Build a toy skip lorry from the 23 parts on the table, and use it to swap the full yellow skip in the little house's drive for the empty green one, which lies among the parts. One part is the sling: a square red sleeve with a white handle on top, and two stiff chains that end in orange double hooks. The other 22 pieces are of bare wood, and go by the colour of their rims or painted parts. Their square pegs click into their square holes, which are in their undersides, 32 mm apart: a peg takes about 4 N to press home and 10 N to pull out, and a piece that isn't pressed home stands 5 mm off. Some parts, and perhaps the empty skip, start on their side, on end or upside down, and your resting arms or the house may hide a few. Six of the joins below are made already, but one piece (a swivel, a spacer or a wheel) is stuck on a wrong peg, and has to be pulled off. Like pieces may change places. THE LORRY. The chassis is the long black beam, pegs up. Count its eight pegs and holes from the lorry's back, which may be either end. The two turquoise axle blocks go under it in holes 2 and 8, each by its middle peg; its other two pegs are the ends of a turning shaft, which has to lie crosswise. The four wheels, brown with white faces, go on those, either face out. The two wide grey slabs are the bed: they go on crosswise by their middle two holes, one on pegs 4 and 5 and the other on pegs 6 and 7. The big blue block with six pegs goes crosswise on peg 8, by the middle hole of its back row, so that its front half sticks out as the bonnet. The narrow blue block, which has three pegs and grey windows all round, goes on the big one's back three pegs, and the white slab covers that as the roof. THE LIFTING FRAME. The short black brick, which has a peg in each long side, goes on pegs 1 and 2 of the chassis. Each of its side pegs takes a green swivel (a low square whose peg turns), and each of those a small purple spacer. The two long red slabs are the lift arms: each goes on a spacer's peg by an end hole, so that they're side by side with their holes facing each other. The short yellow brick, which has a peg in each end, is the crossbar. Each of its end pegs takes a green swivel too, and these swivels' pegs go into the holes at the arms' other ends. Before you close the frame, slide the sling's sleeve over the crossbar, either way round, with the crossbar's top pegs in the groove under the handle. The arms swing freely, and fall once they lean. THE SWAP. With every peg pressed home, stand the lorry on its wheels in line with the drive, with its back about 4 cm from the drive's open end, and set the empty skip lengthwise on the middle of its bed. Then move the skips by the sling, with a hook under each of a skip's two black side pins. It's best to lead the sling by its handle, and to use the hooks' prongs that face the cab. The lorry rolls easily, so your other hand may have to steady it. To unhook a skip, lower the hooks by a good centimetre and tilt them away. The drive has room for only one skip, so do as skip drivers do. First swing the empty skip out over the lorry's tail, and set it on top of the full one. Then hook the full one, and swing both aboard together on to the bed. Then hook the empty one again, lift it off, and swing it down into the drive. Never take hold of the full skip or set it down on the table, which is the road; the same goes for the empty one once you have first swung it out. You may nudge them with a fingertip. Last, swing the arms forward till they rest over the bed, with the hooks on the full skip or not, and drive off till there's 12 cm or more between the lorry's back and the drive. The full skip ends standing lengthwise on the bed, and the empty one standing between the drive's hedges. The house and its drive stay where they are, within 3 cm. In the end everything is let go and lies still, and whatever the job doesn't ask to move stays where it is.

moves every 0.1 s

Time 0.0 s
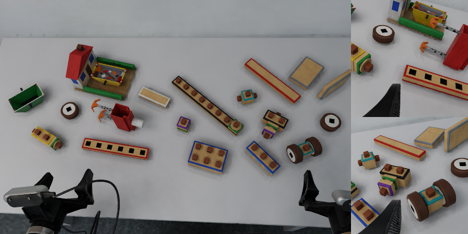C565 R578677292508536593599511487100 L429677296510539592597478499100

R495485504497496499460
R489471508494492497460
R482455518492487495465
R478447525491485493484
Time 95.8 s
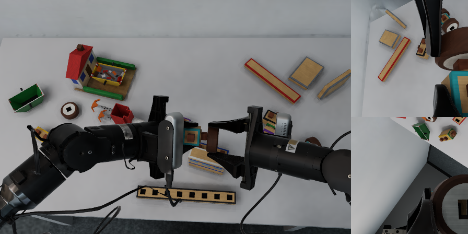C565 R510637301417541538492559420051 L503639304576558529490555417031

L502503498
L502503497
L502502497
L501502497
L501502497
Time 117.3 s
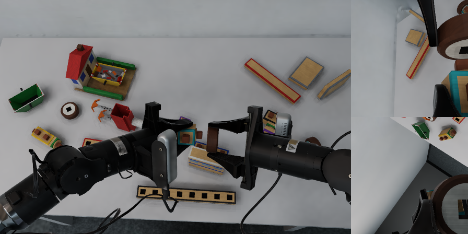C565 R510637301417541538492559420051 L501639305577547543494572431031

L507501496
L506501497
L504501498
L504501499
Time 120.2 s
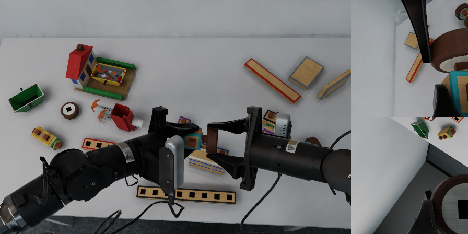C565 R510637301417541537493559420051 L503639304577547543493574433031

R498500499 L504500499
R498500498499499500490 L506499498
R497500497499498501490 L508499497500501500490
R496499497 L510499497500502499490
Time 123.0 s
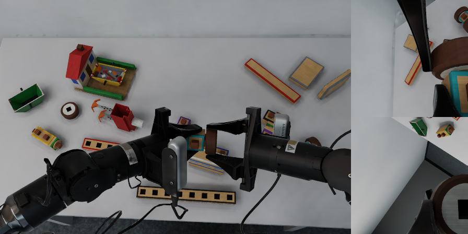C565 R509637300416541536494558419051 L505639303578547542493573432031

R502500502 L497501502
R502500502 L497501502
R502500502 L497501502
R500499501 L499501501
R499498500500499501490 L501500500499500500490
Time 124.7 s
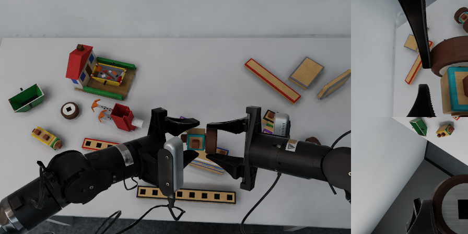C565 R509637301416541536494558419051 L503637302578546542494573432057

L475486485
L470487499499497503500
L468489513499493505500
L477493514499494504500
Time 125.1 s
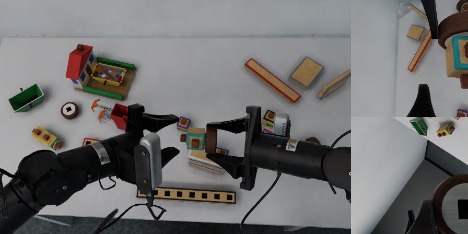C565 R509637301416541536494558419051 L493633303575548546496572431057

L482501519497494504500
L483509527496493506500
L483515533494492507500
L489514524495495506500
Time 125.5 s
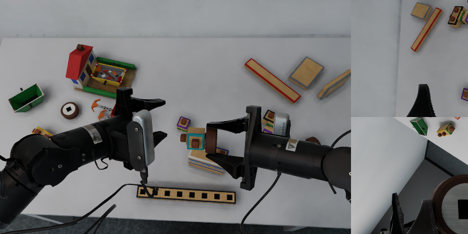C565 R509637301416541536494559419051 L487635312567554550498569428057

L488516523494495506500
L485519526493494506500
L482522531492493506500
L487518521494495504500
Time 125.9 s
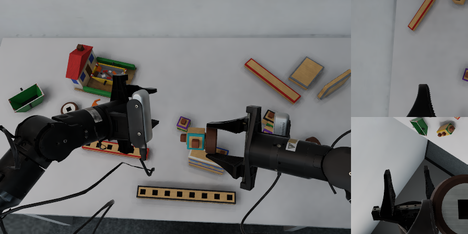C565 R509637301416541536494558419051 L482641321560562551499564423057

L485518520494495504513
L482519522493494504513
L477522527492493505506
L484517519493496503500
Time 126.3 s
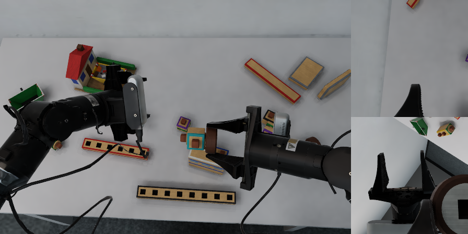C565 R509637301416541536493558419051 L476646329553568551502559419070

L482517518493496503500
L479519519492495503500
L474523523491494503500
L482518516493496502500
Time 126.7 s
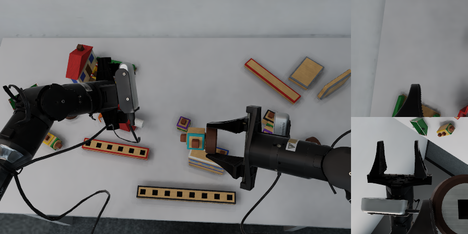C565 R509637301416541536493558419051 L469652337547574549506553415070

L480518514493496501500
L476519515493495501500
L471522518491494501500
L479517512493496501500
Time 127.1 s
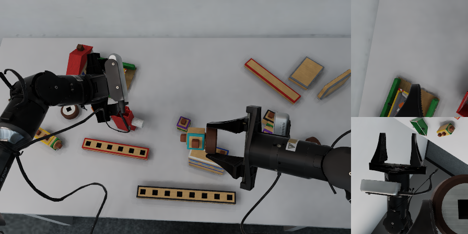C565 R509637301416541536493558419051 L461658343542578546511546412070

L478517511493496501500
L474519511492496500500
L469522513491495500500
L478517509493497500500
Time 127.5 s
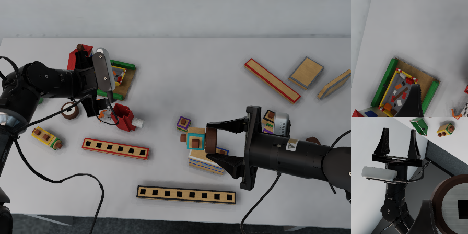C565 R509637301416541536493558419051 L451664348539581543517539410070

L478517507493496499500
L474519507493496498500
L467522509492494498500
L477517505494496499500
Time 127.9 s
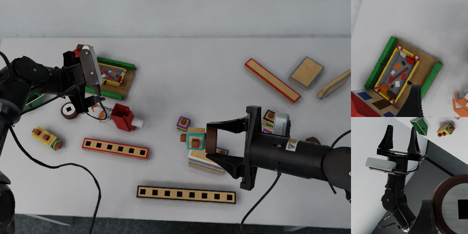C565 R509637301416541536493558419051 L442670351537584540523533409070

L476517503493497498500
L473518503493496497500
L467522504492495497500
L476517502494497498500
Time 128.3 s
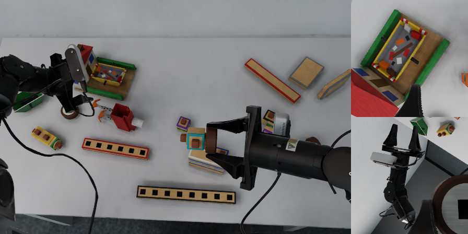C565 R509637301416541536493558419051 L432676354536586537530527408070

L477517500494497497500
L474519499493496496500
L468523498492495495500
L477518498494496496500
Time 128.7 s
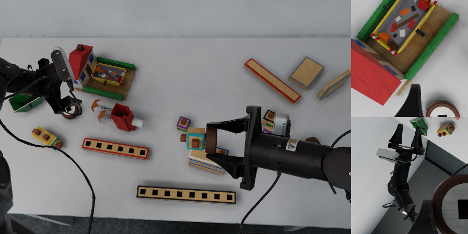C565 R509637301416541536493558419051 L422682354537587533536520409070

L479520496494497496500
L477523495493496495500
L475526493492496494500
L481521494493497495500
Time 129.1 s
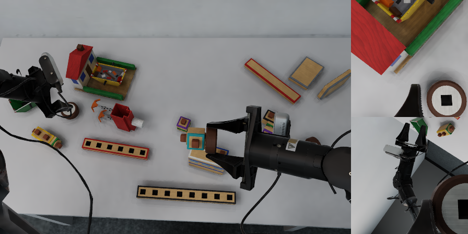C565 R509637301416541536493558419051 L413689354538587530543512410070

L486519493494498496500
L490517493495498496500
L491516493496498496500
L493515493496499496500
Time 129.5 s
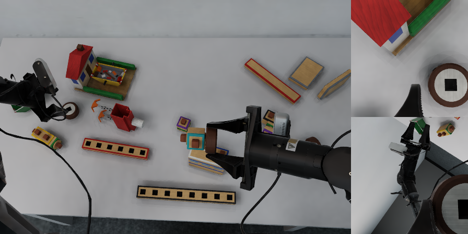C565 R509637301416541536493558419051 L408694353540587528546507412070

L495513494496499496500
L497511494496500497500
L498509495497500497500
L499508495497500497500
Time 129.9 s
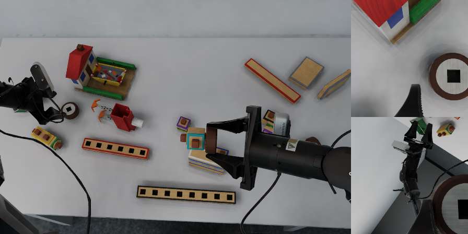C565 R509637301416541536493558419051 L406698352541587526548503413070

L498508495497500497500
L498508495497500497500
L500506496498501498500
L502503496
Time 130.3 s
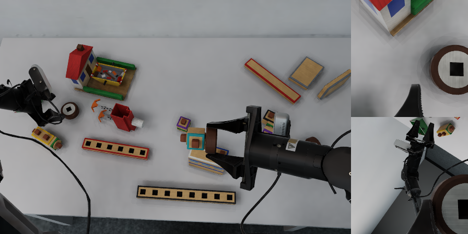C565 R509637301416541536493558419051 L404700351542587525549501413070

L503501497
L503501497
L503501497
L503501497
L503501497
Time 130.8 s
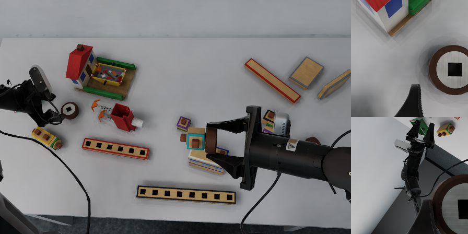C565 R509637301416541536493558419051 L405700351542587524548501413070

L502501498
L501501499
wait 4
L506507502
L510513503
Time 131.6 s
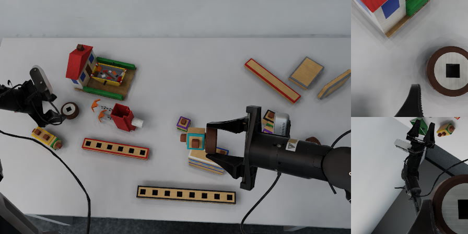C565 R509637301416541536493558419051 L406701351543587524548500412070

L512516504500500499500
L511517504
L509515503
L507513503
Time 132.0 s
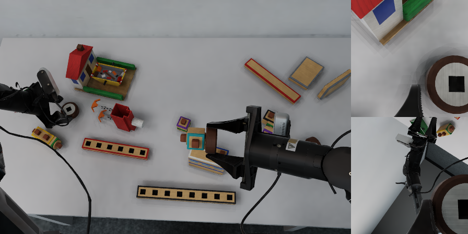C565 R509637301416541536493558419051 L408705352545586524548499412070

L504509502
L504509501
L505509501
L505511501
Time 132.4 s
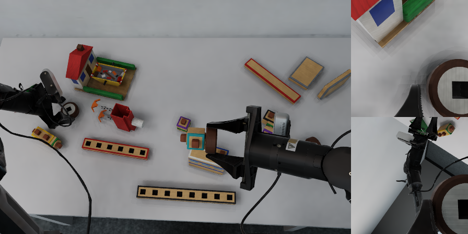C565 R509637301416541536493558419051 L409707352544586524548499412070

L506511502
L504509501500500501460
L503506500500500501460
L502504500500500501460
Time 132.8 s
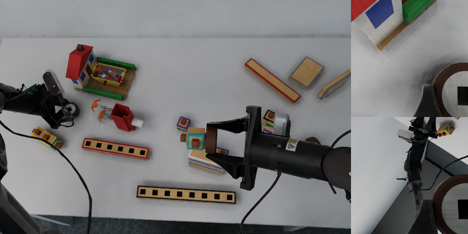C565 R509637301416541536493558419051 L410709353544586524548500412051

L502504499500500501460
L502504499500500501460
L502504499500500501460
L502504499
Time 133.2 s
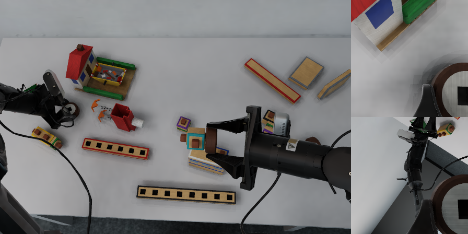C565 R509637301416541536493558419051 L410709353544586524548500412051

L502503499
L502503499
L502503499
L502503499
L502503499
L502503499
L502503499
L502493499
R500499501 L500484499
R502484493504499502490 L499466503504501501490
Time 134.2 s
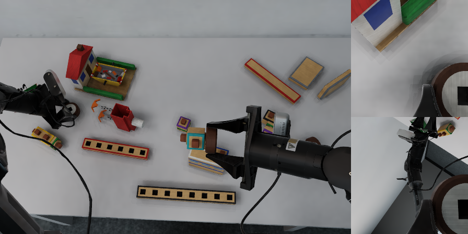C565 R509636301416540536493559419051 L411708353544587524548500413051

R503470485507497505490 L498448507508502503490
R507458476511495507490 L502432512512502503490
R509453470513494507490 L507425514513501502490
R509468478511496505490 L520439512508496497490
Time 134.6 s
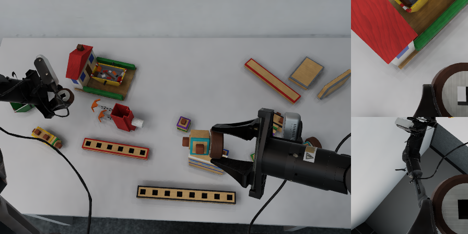C565 R511624294412531536493567426051 L412690356542584533548511413051

R509484490507499503490 L530453511503492493490
R507496499505500501490 L533466509500490490490
R507502503503501500490 L536471508498489488490
R506507504 L538473507497488487490
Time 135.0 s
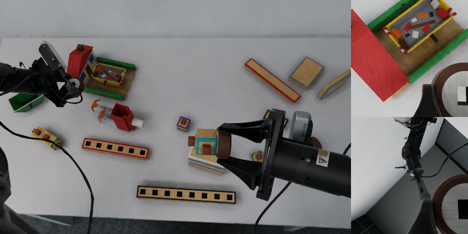C565 R513621294412528538492571430051 L424681359547580537557504418051

R506507504501501500490 L532477505497489489490
R506508504501502499490 L533478503496489488490
R506508505 L535477502495488487490
R505507504501502500490 L530479502496489488490
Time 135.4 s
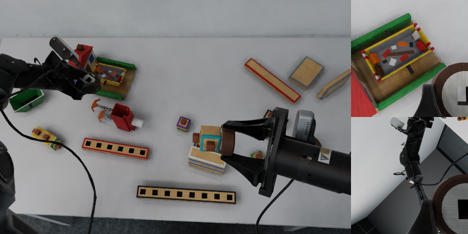C565 R515623296413528540491572431051 L436677359553577536566490425051

R506508505502502500490 L532478501495489488490
R506508505 L534477500494489487490
R506506505502502500490 L528479500495490489490
R506507504 L530478498494490488490
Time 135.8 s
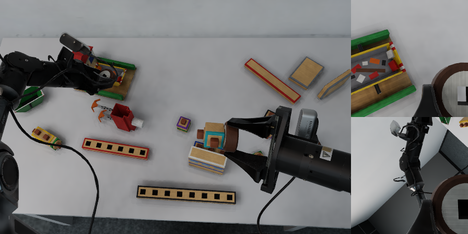C565 R517625298414528543490573432051 L447673358558573536571476434051

R507508505501502499490 L533477497493489486490
R506507503 L528479498495490488490
R505507503501502500490 L530478496494491488490
R506508504 L532476495493490487490
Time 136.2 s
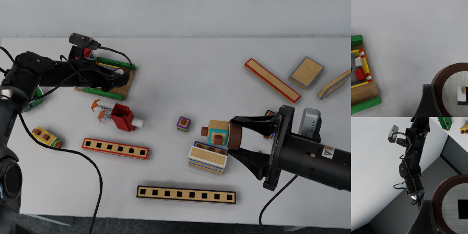C565 R519627300416529545489574433051 L457669356564569535573461444051

R505506503501501500490 L526479495494492489490
R506506504502502500490 L527478494492491488490
R506507504 L531477492491491487490
R506506503 L524479494493492489490
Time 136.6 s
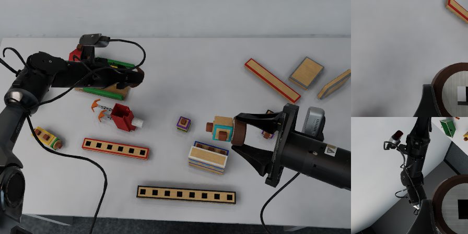C565 R521629302417528548488575435051 L468665353569564533572446457051

R506506503501501500490 L526477491492492488490
R506507503501502500490 L529476489491492487490
R505507503 L522479492493493489490
R506506503501502500490 L525478490491493488490
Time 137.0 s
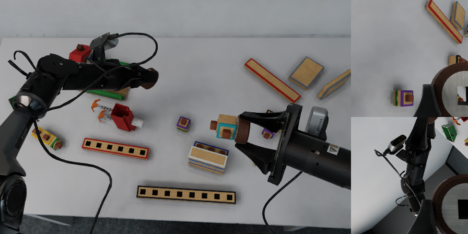C565 R523631303418528550487576436051 L477661349574560532568433469051

R507506504502502500490 L528477487489493487490
R505505502 L521480490492494490490
R505506502502501501490 L523478487491494489490
R506506503501502501490 L526476485489493488490
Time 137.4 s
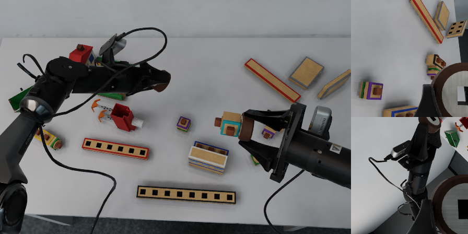C565 R525632305420528553485577438051 L485657345578556529561423483051

R508507504502502501490 L530474481486492485490
R509507504502503500490 L532472479484492484490
R508507504502503500490 L530473478483493485490
R508506504502503501490 L529473477483493485490
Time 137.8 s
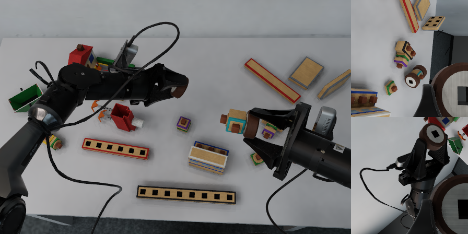C565 R528634307422527556483578439051 L496652337583549525550413506051

R509506504503503501490 L528473476482494486490
R509505504503503501490 L527473476482494486490
R509505503503502500490 L525474475481495486490
R508505502502502500490 L523474475482495487490
